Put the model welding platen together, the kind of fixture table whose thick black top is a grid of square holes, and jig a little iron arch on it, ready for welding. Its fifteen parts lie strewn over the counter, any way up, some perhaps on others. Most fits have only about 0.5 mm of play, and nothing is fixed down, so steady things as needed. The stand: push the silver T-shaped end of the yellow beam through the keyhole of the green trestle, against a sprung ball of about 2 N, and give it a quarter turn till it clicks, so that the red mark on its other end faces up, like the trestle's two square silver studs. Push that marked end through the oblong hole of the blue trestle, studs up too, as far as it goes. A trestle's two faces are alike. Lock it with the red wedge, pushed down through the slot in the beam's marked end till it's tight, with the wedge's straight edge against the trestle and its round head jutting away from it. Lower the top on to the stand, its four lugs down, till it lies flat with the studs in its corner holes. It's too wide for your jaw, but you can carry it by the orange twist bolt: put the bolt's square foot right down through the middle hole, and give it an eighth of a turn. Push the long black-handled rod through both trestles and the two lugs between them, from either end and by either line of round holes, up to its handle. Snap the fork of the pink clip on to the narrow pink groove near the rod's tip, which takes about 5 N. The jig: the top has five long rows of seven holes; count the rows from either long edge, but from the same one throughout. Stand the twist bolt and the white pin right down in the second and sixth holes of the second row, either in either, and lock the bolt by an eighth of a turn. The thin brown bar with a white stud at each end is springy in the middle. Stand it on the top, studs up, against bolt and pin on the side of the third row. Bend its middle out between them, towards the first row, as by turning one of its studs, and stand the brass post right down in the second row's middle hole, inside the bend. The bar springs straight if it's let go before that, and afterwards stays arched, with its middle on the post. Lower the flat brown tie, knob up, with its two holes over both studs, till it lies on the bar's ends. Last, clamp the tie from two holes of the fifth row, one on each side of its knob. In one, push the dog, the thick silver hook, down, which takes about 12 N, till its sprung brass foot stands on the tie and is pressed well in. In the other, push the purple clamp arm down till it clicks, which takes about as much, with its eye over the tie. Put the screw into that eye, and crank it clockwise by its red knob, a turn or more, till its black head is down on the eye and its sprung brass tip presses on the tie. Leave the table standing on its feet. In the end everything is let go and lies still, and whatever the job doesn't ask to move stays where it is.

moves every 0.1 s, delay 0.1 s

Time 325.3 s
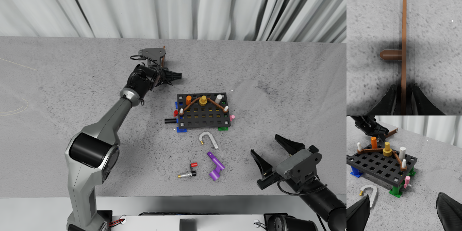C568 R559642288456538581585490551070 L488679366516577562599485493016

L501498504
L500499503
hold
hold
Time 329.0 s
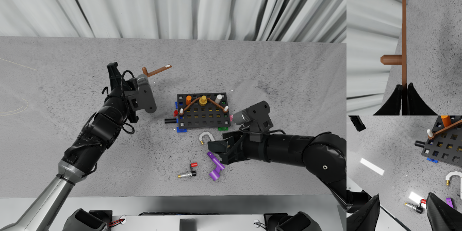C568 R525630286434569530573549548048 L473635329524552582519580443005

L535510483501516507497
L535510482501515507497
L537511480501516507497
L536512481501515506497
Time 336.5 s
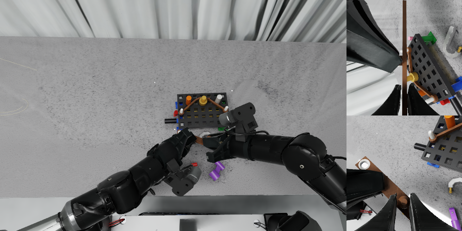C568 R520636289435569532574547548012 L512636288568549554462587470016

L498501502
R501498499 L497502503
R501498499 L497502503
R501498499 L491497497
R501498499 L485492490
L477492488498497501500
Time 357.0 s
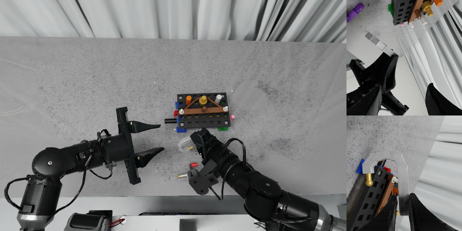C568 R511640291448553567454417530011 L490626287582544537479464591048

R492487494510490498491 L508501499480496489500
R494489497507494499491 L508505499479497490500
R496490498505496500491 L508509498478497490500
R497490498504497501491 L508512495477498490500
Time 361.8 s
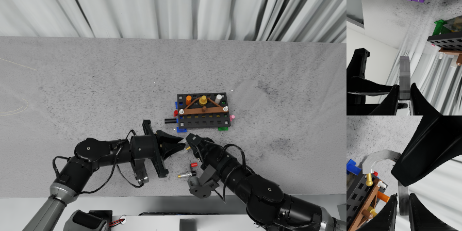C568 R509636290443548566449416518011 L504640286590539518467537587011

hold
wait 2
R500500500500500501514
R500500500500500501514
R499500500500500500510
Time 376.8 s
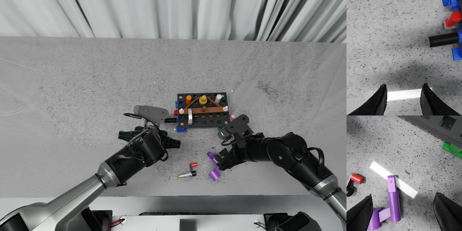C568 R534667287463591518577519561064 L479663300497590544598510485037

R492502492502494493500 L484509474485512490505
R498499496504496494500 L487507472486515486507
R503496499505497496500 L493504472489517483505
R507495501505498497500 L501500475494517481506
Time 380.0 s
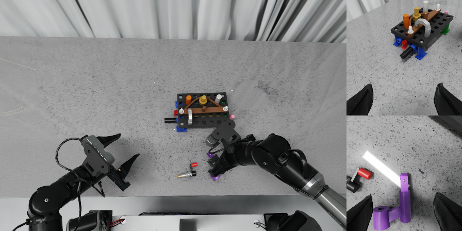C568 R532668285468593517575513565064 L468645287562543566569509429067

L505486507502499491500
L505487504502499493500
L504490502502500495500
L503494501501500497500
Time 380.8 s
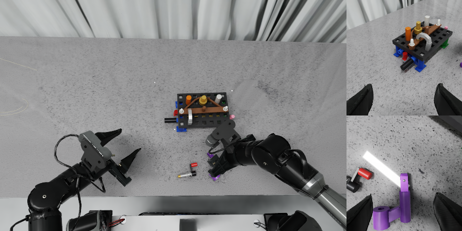C568 R532668285468593517575513565064 L469641289564537567571505430067

hold
R497509502500500500478
R494516503500500500478
R494517503500500500489
R493520502499499499489
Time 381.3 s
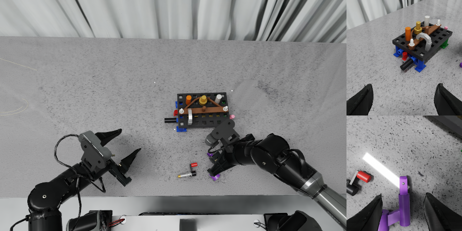C568 R532669287468593519575513565042 L469641289564537567571504430067

R493520501499499499489
R493519501499499500495
R495516500
R495514499
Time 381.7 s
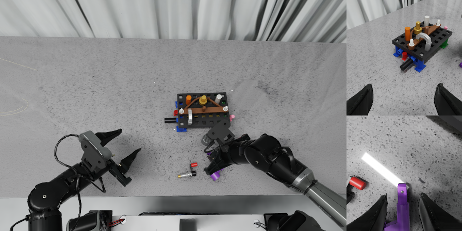C568 R530674288468593519575513565032 L469641289564537567571504430067

R495514499
R495514499
R496513498
R496511497
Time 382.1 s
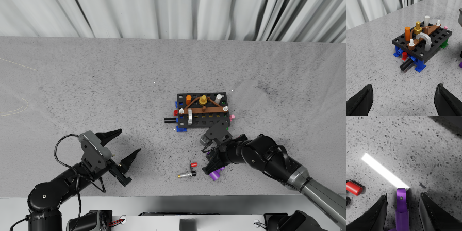C568 R529676288468593519575513565032 L469641289564537567571504430067

R497510497
R497509497
R498507497
R498506497
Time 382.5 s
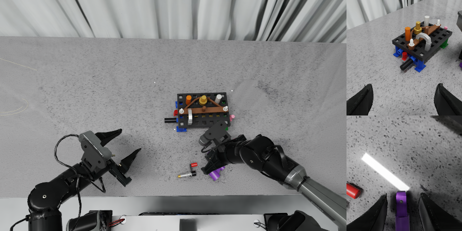C568 R529678288468593519575513565032 L469641289564537567571504430067

R498506497
R498506497
R498505497
R499504497
R500503498
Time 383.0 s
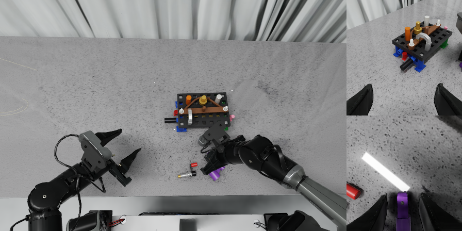C568 R529679288468593518575513565032 L469641289564537567571504430067

hold
hold
hold
hold
R500500500500500500469 L504498499494502503500
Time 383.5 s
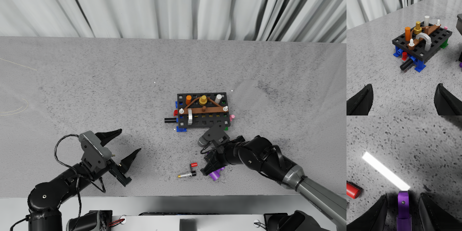C568 R529679288468593518574513565032 L469641289564537567571504430067

R500500500500500500469 L508496498489504506500
R500490499500500500483 L509489501486503510495
R500480499500500500491 L507485507486499513495
R499473500499503501491 L506476515491495513493
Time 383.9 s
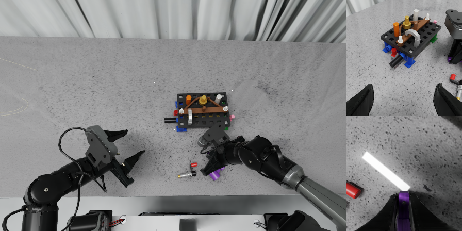C568 R528678287468593517574514565011 L474638288565552555565499424064

R499470502499506503491 L506469521497491511495
R499475502499506503491 L502472521502491508500
R499481503498509504491 L504468523507490505495
R499484505497512505491 L507463524510491503495
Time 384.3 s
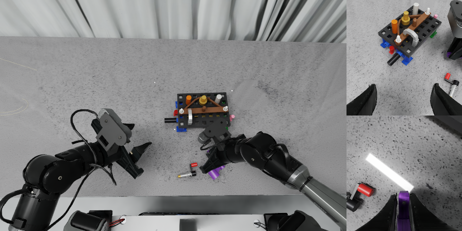C568 R527672288467593517577517561011 L479632291558563552568498426057

R498485507497514507491 L510455526513490501500
R498487505498510506491 L503463522513492500500
R497486506497512507491 L508464522515492497500
R496484508497514508491 L515461522518492495500
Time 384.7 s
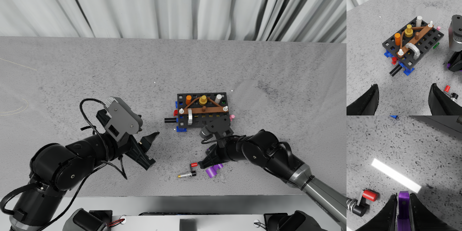C568 R527671289465592517583522551011 L484624294555562556571500430055

R495483509497515509491 L517459523519492494500
R495482510496517510491 L523462521521494491500
R494481511496518511491 L529468516523497488500
R495482511497515510491 L525471513522499489500
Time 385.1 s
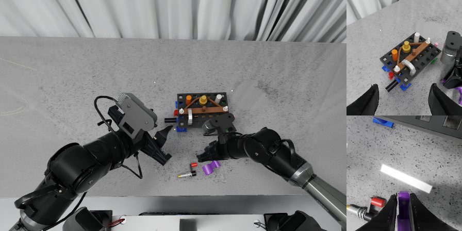C568 R526668291461590518588531536011 L494620297556554562574500433055

R494481512496517511491 L519475510520500491500
R493479513495519512491 L513476508518501493500
R492477515494522514491 L507475507517501494500
R493476516494522515491 L501474508516501496500
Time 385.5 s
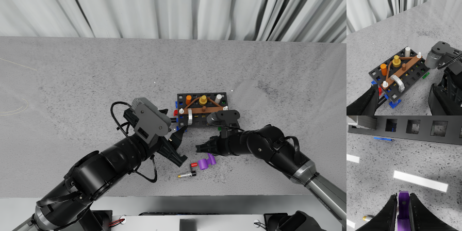C568 R524665293456588520590541517011 L501621296560547565574497433055

R493476516493522515491 L498474508516500497500
R493476516493522515491 L497474508515500498500
R493475516493522515491 L496474508515500498500
R494475517493522515491 L496474509515500498500
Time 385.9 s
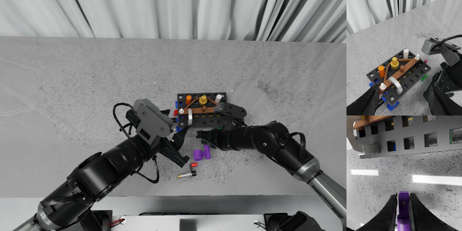C568 R523661297450584523585553492011 L501620297560546565574498433055

R495474517492522516491 L496475507514500498500
R495473518492522516491 L497480505511500498500
R495473518492521516491 L498486503508500499500
R495472518492521517491 L499493502504500500500
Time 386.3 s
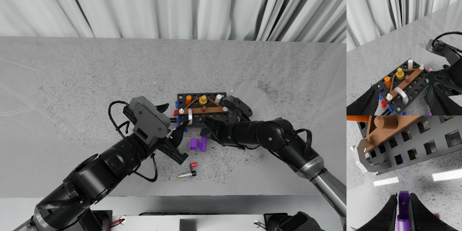C568 R522656301445579527573561469011 L500615298561538570574504433055

R496473518492521517491 L500497501
R497473518491521517491
R497472518491521517491
R498471519491520518491
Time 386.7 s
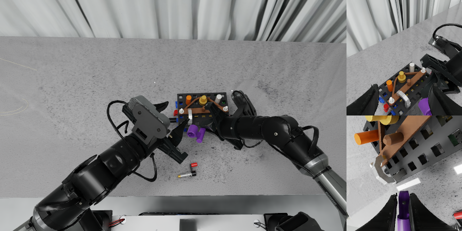C568 R521652305440574532554566448011 L500614299561537570574505433055

R498470519491520518491
R499470519491520518491
R499469518491519519491
R499469517491519519491
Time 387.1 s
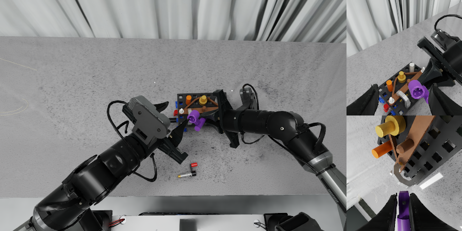C568 R521647310436568536531566431011 L500614299561537570574505433055

R493467513490517520491
R488466508489515521491
R482465502489512521491
R479467498489509520491
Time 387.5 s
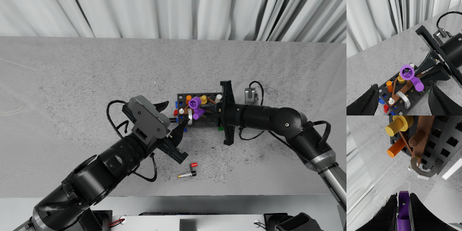C568 R519641312432561540507560420011 L500614299561536570574505433055

R480469496491507517491
R482472495492505515491
R485474496494504513491
R487475496495504512491
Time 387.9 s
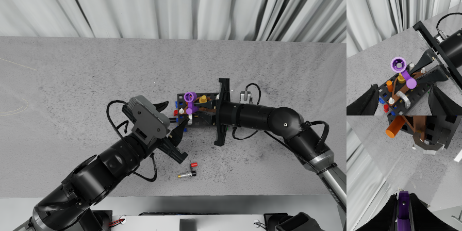C568 R513637311426556538495551414011 L500614299561537570574505433055

R489476497496503510491
R490477497497503510491
R492478498498502509491
R492479498498502509491
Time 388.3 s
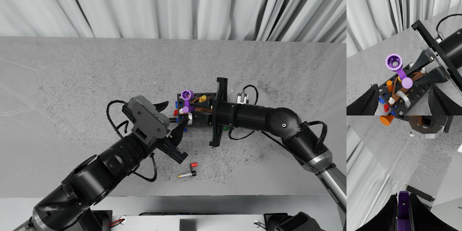C568 R510634310424554537490547412011 L500614299561537570574505433055

R492479497497502509491
R493479498498502508491
R495481499499502507491
R496482500500502506491
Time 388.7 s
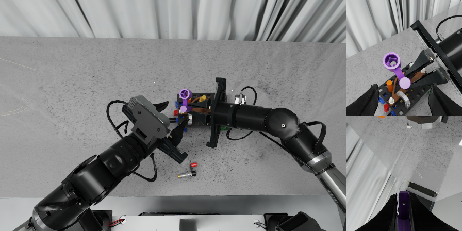C568 R509633309423552536488544411011 L500614299561537570574505433055

R497483500501501505491
R497483499501501505491
R498483499501501505491
R498485499501501504491
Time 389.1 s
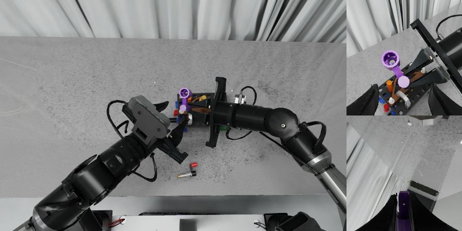C568 R509632310422551537486544411011 L500614299561537570574505433055

R499489499
R500492499
R501495499
R501497499
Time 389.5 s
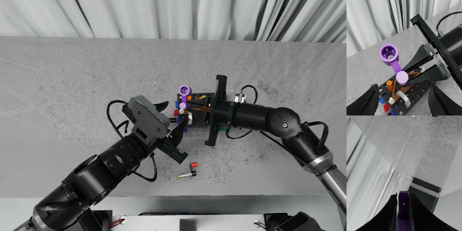C568 R508630310421549538485544411011 L500614299561537570574505433055

hold
hold
hold
hold
L504503505500501500483
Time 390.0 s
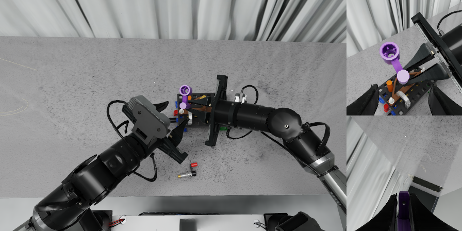C568 R508629309421549538485544412011 L500614299561537570574505433055

L507504509500501500483
L508505511500501499491
L508502510
L507499509
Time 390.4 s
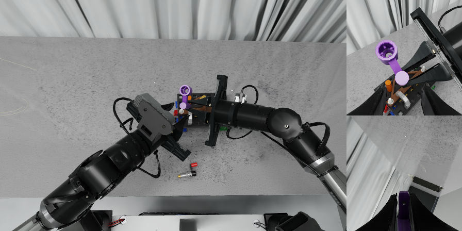C568 R508629309421549538485544412011 L503617301561539569573505432038

L506499508
L505498507
L505497507
L505497507
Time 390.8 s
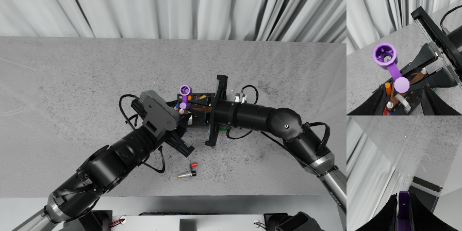C568 R508629309421549538485544412011 L505618303561539569573505432038

L504496505
L502495503
L500494502
L500494501502500498462
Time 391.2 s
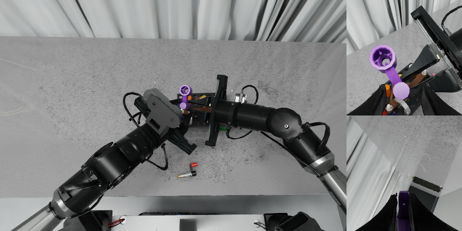C568 R508629309421549538485544412011 L506619304561539569573505432038

L500494501502500498462
L500494501502500498477
L501495499501501498484
L501495499501501498484
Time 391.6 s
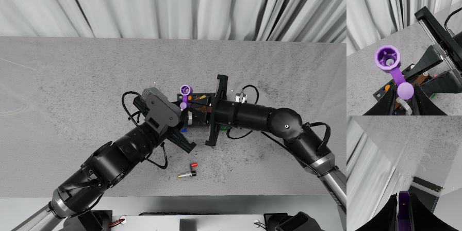C568 R508629309421548538484544412011 L505619305560539570574505433018

L501495499501500499484
L501496499
L501496499
L501496499
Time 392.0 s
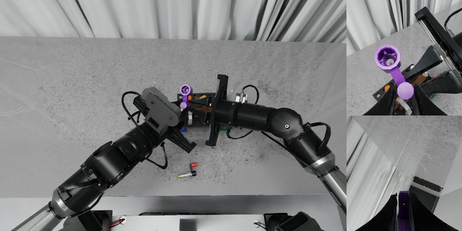C568 R508629309421548538484544412011 L505619305561539570574504433018

L501497499
L501497499
L501497499
R499502500 L501497499
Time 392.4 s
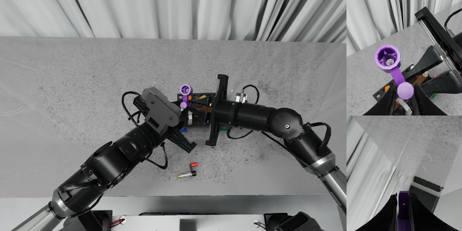C568 R508629310421548538484544412011 L505618305560538570574505433018

R499502500 L500498499
R499502500
R499502500
R499502500
R499502500
R499502500
R499502500
R499502500
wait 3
R500501500500500500514
R500502500499500500514
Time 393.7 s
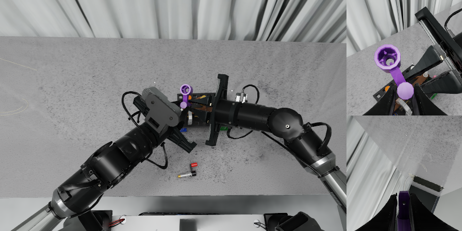C568 R508628310421548538484544412013 L505618305561538570574505433017

R500501500500500500510
L498506503499499501485
R501498499 L497509504498499502485
R501498499 L497508503499499501485
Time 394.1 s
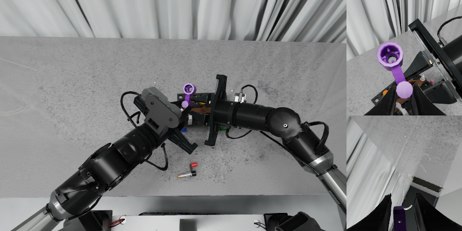C568 R508630310421549538485544411023 L506615304562536570573504432016

R509493496 L498508503
R517488492 L498507503
R524478491503500500500 L498505502
R526471490505499499500 L499504501
